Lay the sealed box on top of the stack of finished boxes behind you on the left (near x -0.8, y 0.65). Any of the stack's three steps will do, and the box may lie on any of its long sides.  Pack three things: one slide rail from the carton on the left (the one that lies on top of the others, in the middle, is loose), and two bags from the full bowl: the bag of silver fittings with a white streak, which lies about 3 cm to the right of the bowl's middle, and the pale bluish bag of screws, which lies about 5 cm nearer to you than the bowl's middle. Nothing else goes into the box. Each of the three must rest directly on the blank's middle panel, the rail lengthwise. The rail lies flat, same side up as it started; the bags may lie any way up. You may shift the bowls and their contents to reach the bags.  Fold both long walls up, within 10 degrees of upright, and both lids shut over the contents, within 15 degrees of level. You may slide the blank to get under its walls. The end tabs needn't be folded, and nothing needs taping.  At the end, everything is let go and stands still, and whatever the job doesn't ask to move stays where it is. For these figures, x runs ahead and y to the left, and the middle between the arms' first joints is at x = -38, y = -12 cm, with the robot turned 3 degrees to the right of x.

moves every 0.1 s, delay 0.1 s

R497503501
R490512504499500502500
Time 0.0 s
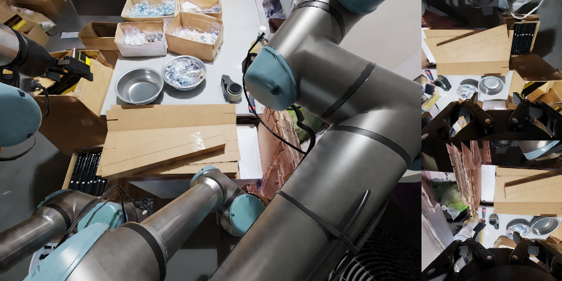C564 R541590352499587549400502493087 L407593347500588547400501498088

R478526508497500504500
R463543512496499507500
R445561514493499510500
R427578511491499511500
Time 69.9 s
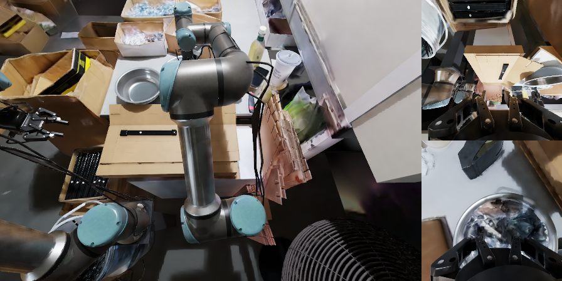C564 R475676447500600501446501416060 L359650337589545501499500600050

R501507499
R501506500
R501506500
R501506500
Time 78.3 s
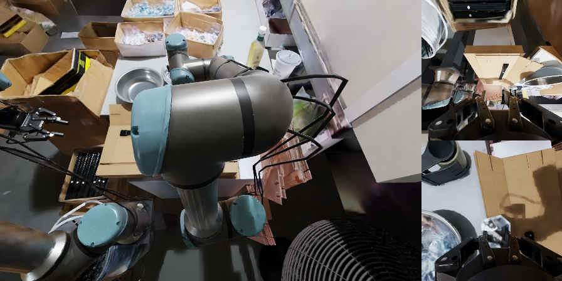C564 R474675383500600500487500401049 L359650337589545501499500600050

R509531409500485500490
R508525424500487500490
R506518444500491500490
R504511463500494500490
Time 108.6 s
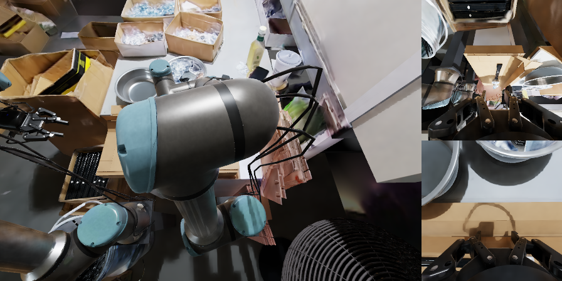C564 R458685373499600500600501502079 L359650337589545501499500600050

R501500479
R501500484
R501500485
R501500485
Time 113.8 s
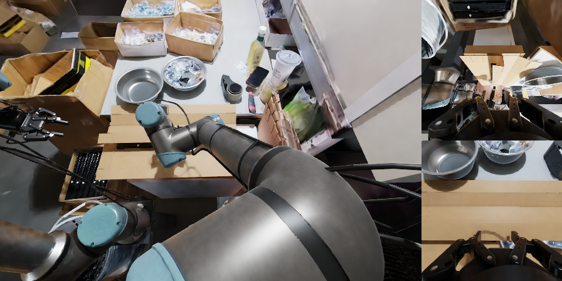C564 R459673343500596528600500503079 L359650337589545501499500600050

R499488502
R499493501
R499496501
R499497501
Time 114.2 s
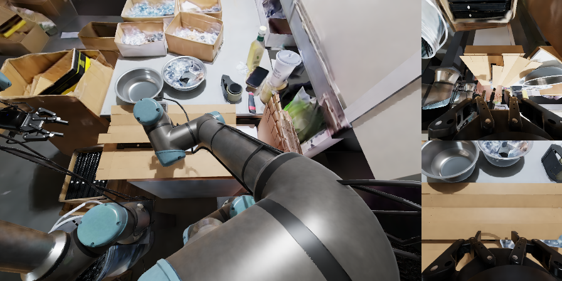C564 R459671343500596528600500503079 L359650337589545501499500600050

R499498502
R499498502
R499499501
hold
hold
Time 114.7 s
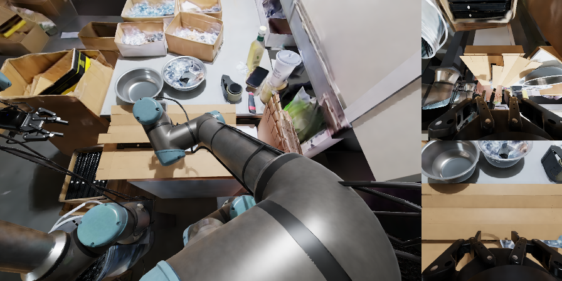C564 R458670344499596529600500503079 L359650337589545501499500600050

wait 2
R497506488
R491520458
R488537418
R492553379501500500500
R496545394
R507549382
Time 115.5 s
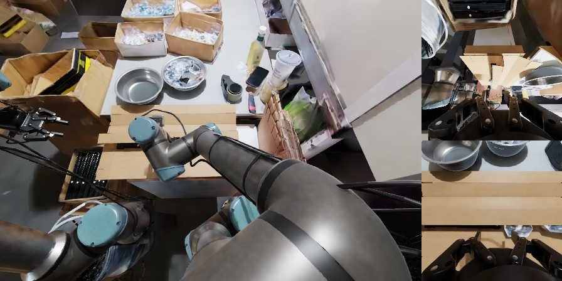C564 R455679324499596529600500503079 L359650337589545501499500600050

R518545387502500500500
R521538403
R519527430
R514517456
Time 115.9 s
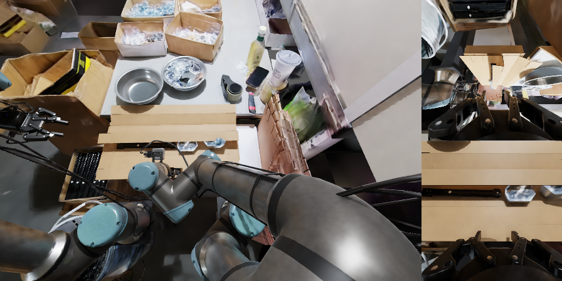C564 R458689299499595530600500503079 L359650337589545501499500600050

R509509477
R505505489
R503502495
R502501497
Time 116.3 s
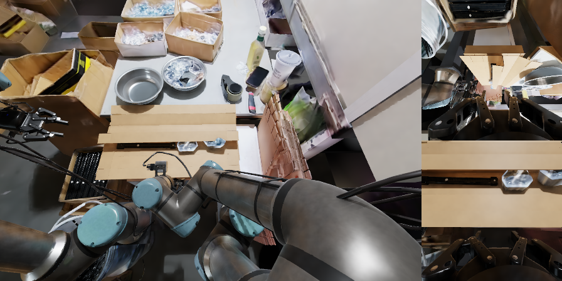C564 R460691294499595531600500503079 L359650337589545501499500600050

R501501498
hold
hold
hold
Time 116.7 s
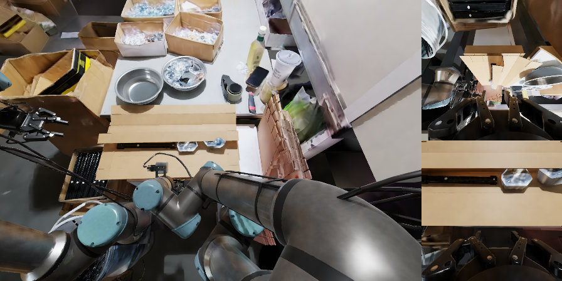C564 R460692293499595531600500503079 L359650337589545501499500600050

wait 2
R500506503
R500511505
R500517507
R500515506
R500517506
R500519506
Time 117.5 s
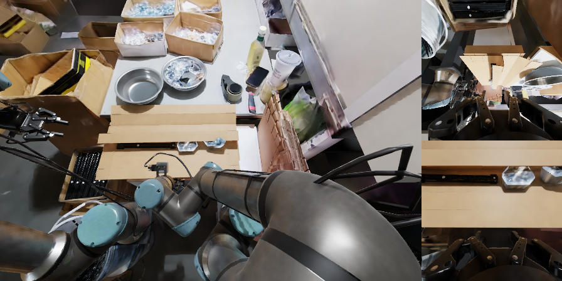C564 R460695294499595531600500503079 L359650337589545501499500600050

R500521506
R500522507
R500523507
R500519506
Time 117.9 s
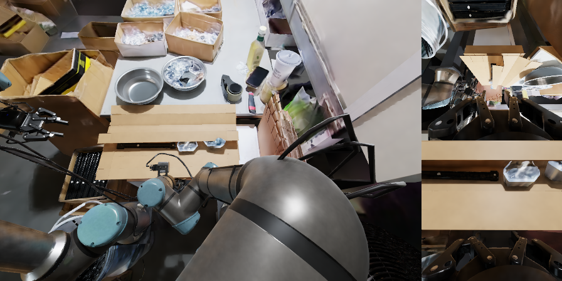C564 R460700296499595531600500503079 L359650337589545501499500600050

R500513506
R501507507
R501497507
R501489507
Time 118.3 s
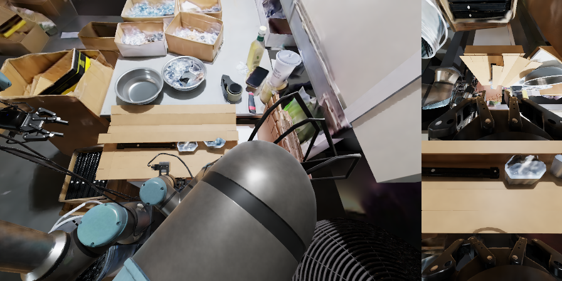C564 R460703297499595531600500503079 L359650337589545501499500600050

R500486505
R499482507
R499480509
R499480510
